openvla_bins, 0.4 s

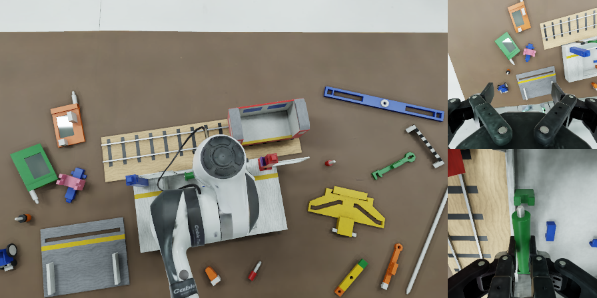R -44 61 816, -12 14 98, 14 98 -12, 17. L -450 12 444, 0 19 98, 99 10 -2, 87. Camera 873, 1 -15 -99

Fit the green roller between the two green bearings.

118 130 130 124 121 132 0 128 128 128 128 128 128 254
